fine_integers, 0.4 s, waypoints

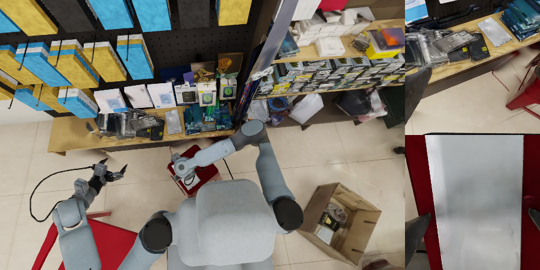R 260 151 264, 7 5 -100, 51 -86 -1, 101. L 305 458 522, 75 -30 -59, -39 -92 -3, 101. Camera 52 55 1445, 35 -2 -94, -10 -100 -1
25992,15140,26371,-29951,-8279,-1336,10108,30540,45751,52183,26139,-5459,13403,10140

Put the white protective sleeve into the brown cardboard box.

25968,15052,25752,-29942,-8274,-1339,10096,30540,45751,52183,26139,-5459,13403,10140
